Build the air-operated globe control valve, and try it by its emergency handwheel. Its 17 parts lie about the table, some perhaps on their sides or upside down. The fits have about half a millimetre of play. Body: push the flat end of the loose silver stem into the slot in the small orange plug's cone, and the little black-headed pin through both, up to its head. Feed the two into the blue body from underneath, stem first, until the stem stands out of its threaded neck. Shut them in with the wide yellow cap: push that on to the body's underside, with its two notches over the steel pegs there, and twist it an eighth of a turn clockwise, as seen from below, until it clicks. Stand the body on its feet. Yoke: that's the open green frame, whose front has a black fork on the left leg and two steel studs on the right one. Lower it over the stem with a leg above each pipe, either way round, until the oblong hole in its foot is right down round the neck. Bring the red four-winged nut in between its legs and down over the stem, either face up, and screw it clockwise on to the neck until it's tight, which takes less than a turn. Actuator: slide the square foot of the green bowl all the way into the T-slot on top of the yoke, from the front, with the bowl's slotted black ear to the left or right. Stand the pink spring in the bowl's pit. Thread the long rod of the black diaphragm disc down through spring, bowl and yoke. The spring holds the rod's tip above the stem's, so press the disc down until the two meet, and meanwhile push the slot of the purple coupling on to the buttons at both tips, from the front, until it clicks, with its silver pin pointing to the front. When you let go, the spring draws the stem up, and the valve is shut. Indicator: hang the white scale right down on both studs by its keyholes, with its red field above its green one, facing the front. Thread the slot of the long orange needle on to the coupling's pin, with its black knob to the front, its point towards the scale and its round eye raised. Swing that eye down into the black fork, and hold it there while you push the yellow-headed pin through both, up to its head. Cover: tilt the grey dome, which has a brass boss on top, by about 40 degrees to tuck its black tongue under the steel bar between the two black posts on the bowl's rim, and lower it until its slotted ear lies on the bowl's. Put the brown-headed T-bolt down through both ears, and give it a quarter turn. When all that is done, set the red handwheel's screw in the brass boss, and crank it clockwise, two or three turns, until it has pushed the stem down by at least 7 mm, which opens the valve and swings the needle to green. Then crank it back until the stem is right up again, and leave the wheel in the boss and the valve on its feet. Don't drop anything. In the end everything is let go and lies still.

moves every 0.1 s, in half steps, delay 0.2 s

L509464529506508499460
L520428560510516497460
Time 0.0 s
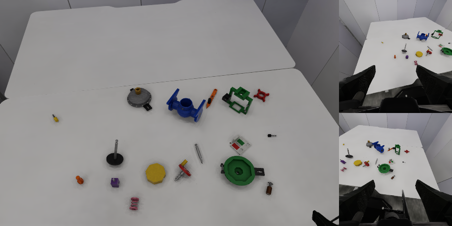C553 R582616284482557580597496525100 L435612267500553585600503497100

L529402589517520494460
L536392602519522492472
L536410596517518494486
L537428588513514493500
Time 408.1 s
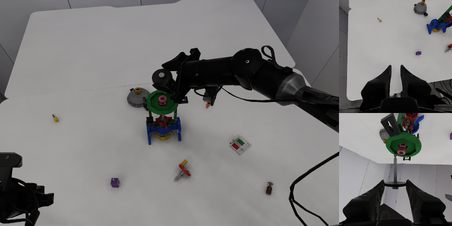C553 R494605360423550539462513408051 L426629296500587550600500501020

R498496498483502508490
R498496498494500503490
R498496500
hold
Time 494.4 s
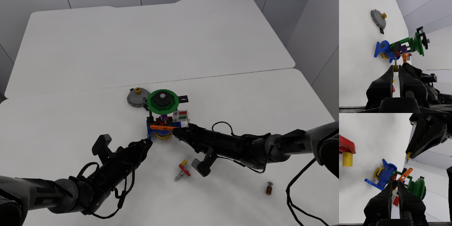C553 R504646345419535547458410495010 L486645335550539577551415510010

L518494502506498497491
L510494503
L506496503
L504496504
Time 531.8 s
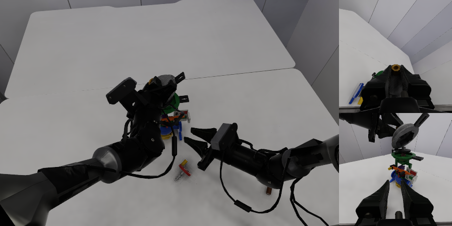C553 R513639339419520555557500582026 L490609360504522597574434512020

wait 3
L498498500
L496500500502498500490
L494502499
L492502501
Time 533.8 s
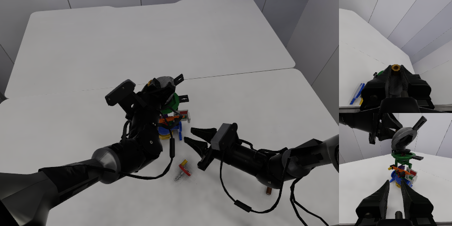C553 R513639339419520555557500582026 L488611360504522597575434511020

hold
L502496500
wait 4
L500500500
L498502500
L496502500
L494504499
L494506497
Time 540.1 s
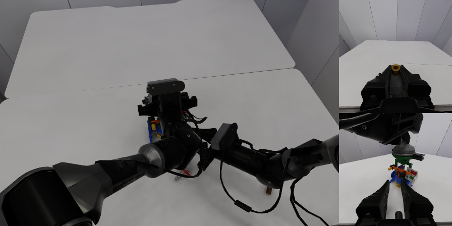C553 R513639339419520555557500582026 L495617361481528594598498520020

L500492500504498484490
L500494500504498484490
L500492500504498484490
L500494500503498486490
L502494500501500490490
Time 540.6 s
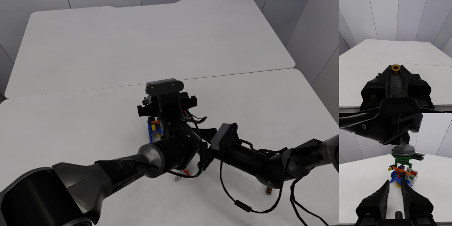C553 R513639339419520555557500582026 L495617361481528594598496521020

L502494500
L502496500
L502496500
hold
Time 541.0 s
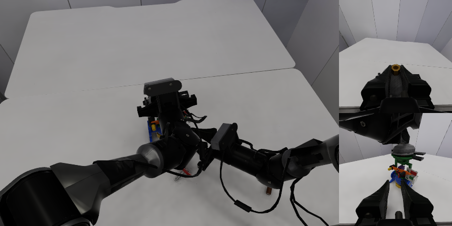C553 R513639339419520555557500582026 L495617361482528594597492521020

hold
hold
L496496502503500494490
L492494501503498488490
L494494501503500490490
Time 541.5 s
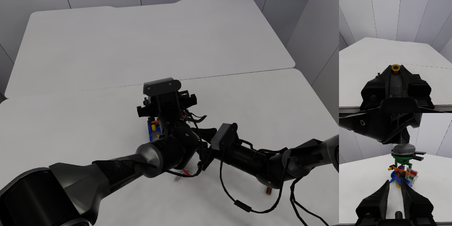C553 R513639339419520555557500582026 L495616361483529594597490521020

L498496500
hold
hold
hold
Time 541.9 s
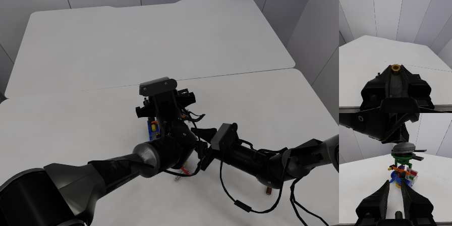C553 R513639339419520555557500582026 L494616361484529594596484521020

hold
L504502498501504508490
L507504495503508514490
L508504497502506518490
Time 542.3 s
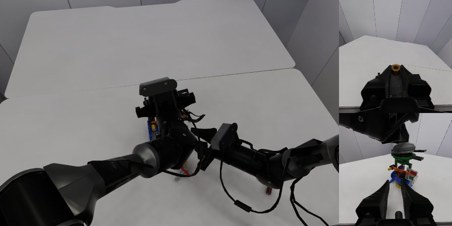C553 R513639339419520555557500582026 L494616361484529594597485521020

L506506499500504520490
L506506501498502520490
L506506501498500520490
L506504501500498516490
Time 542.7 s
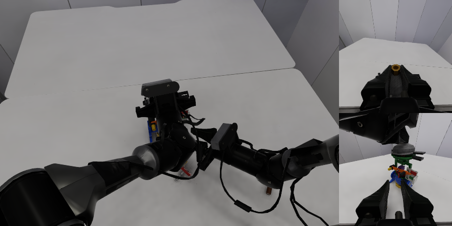C553 R513639339419520555557500582026 L495617360485527595598493517020

L504504500501498514490
L502504500499498510490
L502502500499498508490
L500502502499496506490
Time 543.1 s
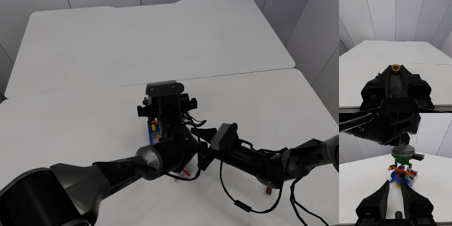C553 R513639339419520555557500582026 L495617360484527595599499517020

L500500502
hold
hold
hold
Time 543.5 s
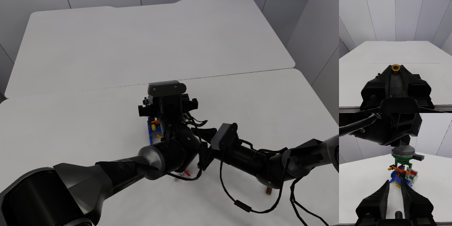C553 R513639339419520555557500582026 L495617361483527595598501518020

hold
hold
hold
R506506501507498487516 L500500500500500500517
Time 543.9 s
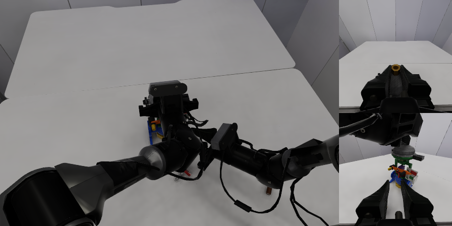C553 R513639339419520555557500582026 L496617361482527595598502518020

R510510503515498471516 L500500500500500500517
R516514502522496460508 L500500500500500500513
R518516500525496456500
R518518498522494458500 L498470498502504496500
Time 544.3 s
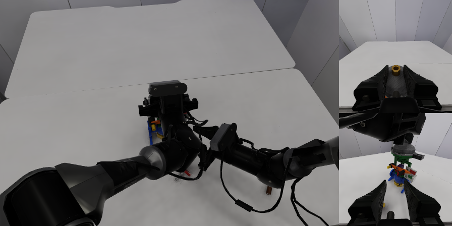C553 R514641339421524556556492583041 L495617361482526595598502518035

R519518496518494462500 L494442497505506494500
R517518494513496467500 L492424495507508495500
R517518492511496469500 L479424508509514491500
R517518492511496471500 L464432520511520489500
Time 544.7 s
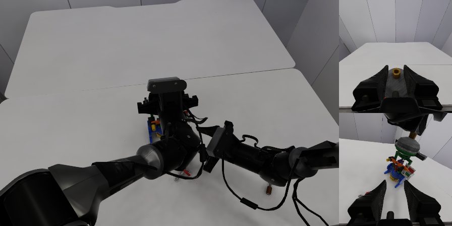C553 R517643340425534557549470582042 L495612360483525595599501517036

R519518492511494471500 L453436529513526487500
R513514491506496479500 L468456521509522489500
R513514489506494477500 L465462508505524492500
R515516488507494475500 L454466499503528494500
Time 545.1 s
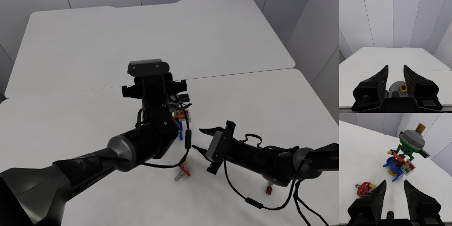C553 R520645339430542558541458581042 L488600364492519598599495509036

R520518486509492471500 L442462494501534494500
R513514487506494479500 L456472495501524494500
R513514487506494479500 L456492479492520499500
R515516488506492477500 L451508467486520503500
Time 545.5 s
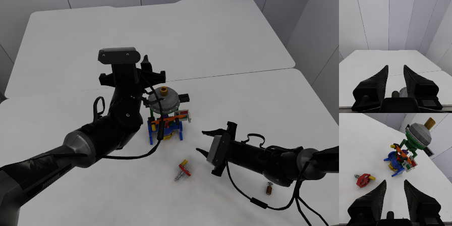C553 R523648338434549557532450580042 L479594366505517598600491496036

R520518486507490471500 L438516457481522506500
R515514488504492478500 L453512467486516503500
R516514486504492478500 L458522461483510504500
R518514484504492476500 L453532453479508506500
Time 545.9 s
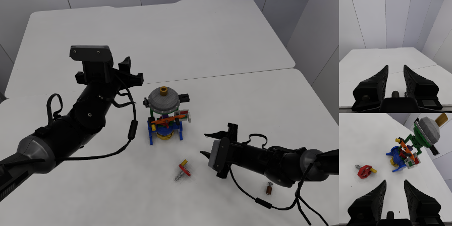C553 R526650337439555557522443579042 L469593362514522596599492487036

R522516482507490471500 L443538446475508507500
R516514486504492478500 L456530457481506504500
R518514486502490478500 L463532452481506504500
R520514484502490476500 L462536444477506504500
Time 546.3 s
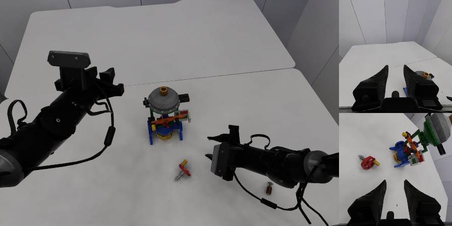C553 R529651336444561556511438578042 L460596355516532593599495484036

R524516480505488472500 L455540433475506505500
R518514484504488478500 L467532448479506504500
R518514482502490478500 L472534445479504504500
R520512482501490476500 L471540435477504504500
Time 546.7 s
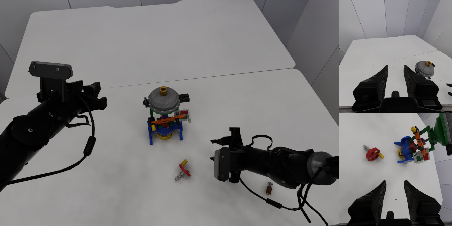C553 R533654334450567555497436576042 L451601347518542589598496482036

R526514481503486472500 L464546424474504501500
R520512482500490478500 L474538441480504500500
R520512482500488478500 L478540441480502502500
R524514480501488476500 L475542435478500502500
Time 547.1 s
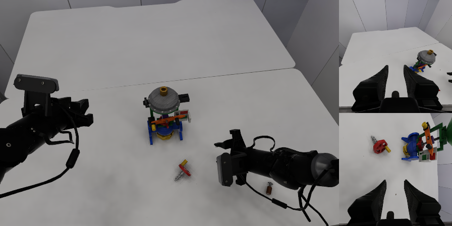C553 R536655332455572553485436575042 L445606337518552584598496481036

R527514477501486472500 L468548424472498501500
R520512480500488478500 L476540441478500502500
R522512480500488480500 L478542439476498501500
R524512478498486478500 L475546433476494501500
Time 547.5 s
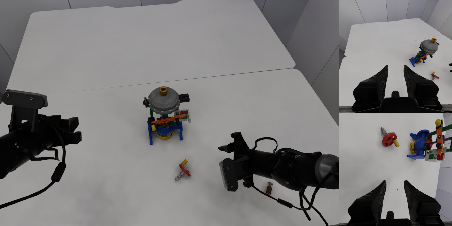C553 R540656331461576551474437573042 L441610329516559579598497482036

R529514475499484474500 L468552422472492503500
R522512478498488478500 L476544439476494501500
R524512478498486478500 L478542437476492501500
R529510477499486476500 L475544431474490501500
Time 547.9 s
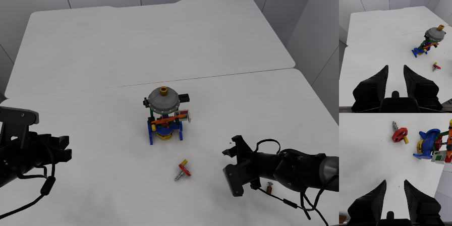C553 R544658328467581548460442571042 L435617319512570571599498486036

R531510473497484474500 L470550420472486503500
R525510476496488479500 L478542437476490501500
R527510477496488477500 L479540435476488501500
R529512475497486476500 L475542427474486501500
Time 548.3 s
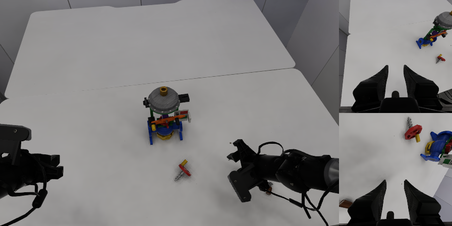C553 R548658325473585545449447568042 L431622309506578563600499491036

R535512471497484472500 L471548416470484503500
R527510477496488479500 L479538433476488501500
R533510473495484473500 L492524459484492498500
R542510466493478467500 L500514478492496497500
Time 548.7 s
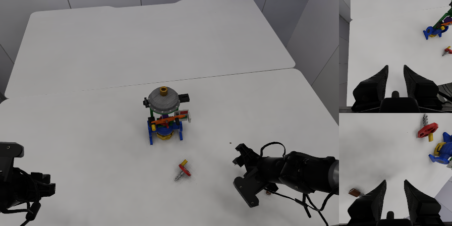C553 R553659323481588543438455564042 L426627299500585553600501498036

R553510457490474461500 L501512486494498497500
R557512452486470460500 L501510488
R555512451484472462500 L503510488
R547510455483476466500 L505510488
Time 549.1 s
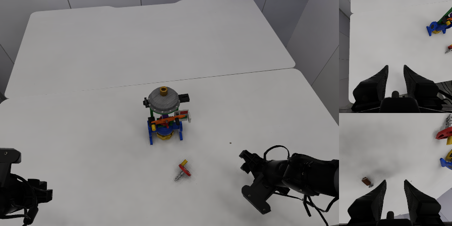C553 R559660319490592539425467558042 L425628298499586552600501500036

R540510460485480472500 L503508490
R534510465486484478500 L503506494
R527510469488486483500 L500502496
R523508472490490485500
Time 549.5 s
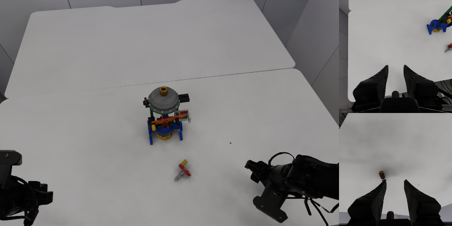C553 R566661314501595532415484549042 L426629297500587550600500500036

R521508476489492487500
R520508478489492487500
R518508478491492489500
R519508476491492489500
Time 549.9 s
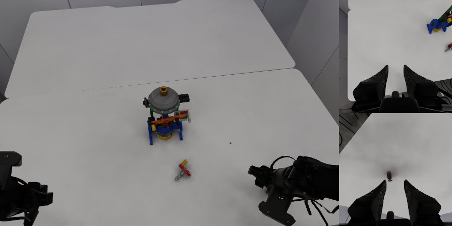C553 R569661311507596528411493545042 L426629296500587550600500500036

R516506480493494491500
R512504485495496493500
R507504489494498495500
R505504488496498496500
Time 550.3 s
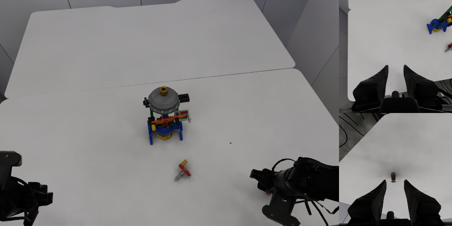C553 R571662309509596526410497543042 L426629296500587550600500500036

R505504488
R505504490
R505504492
R503502494
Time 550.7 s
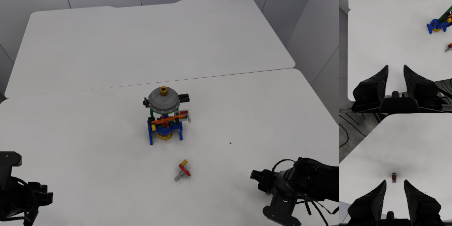C553 R571662308510596525409498542042 L426629296500587550600500500036

R502502496
hold
hold
hold
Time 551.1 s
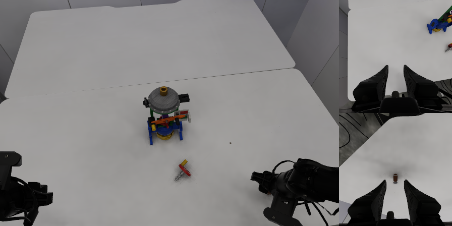C553 R571662307511596524409499542042 L426629296500587550600500500036

hold
R500512504500500500487
R501520506498500500487
R499526508500500502493
R497524508
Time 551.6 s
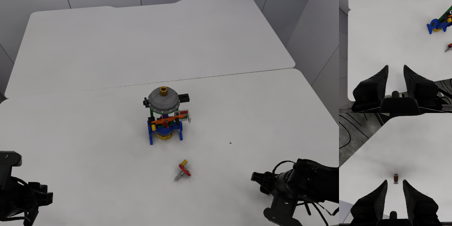C553 R572663307512597523409501542033 L426629296500587550600500500036

R497522510
R499520510
R499520508
R499520508500502502500
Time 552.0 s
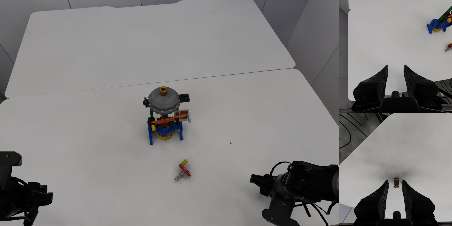C553 R572667308512597523409501542030 L426629296500587550600500500036

R497514506
R497508506
R497504506
R495502506
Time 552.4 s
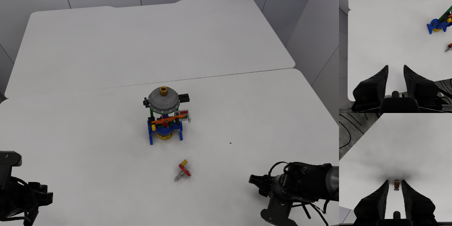C553 R573669308512597523409502542030 L426629296500587550600500500036

R495502506
R495502506
R495502506
R498500504
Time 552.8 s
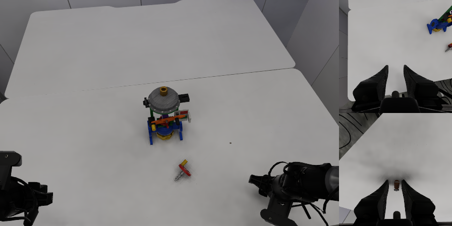C553 R573669308512597523409501542030 L426629296500587550600500500036

hold
hold
hold
hold
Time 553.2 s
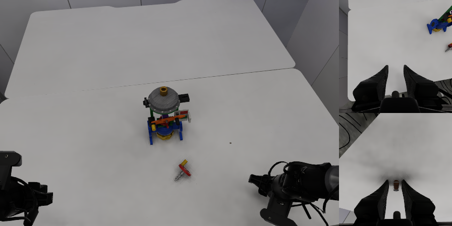C553 R572670309511597523410501543030 L426629296500587550600500500036

R498500502500500502470
R500500502500500502470
R498500500500500500486
R498500500500500500488
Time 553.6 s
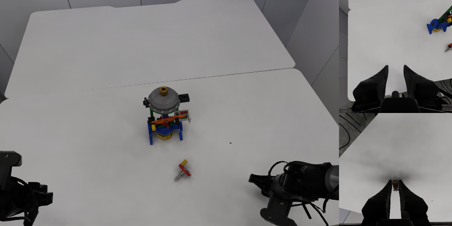C553 R572670309511597523410500543014 L426629296500587550600500500036

R498500498500500500488
R500500498500502500488
hold
hold
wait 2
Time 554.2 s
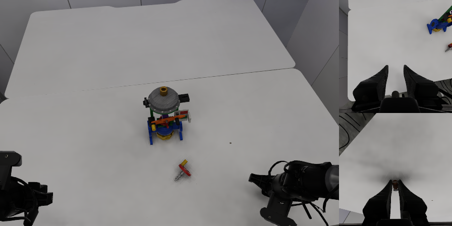C553 R572670309511597523410500543013 L426629296500587550600500500036

R488470499500502504490
R474438497501504510490
R449442507504510523490
R432462511505514531490
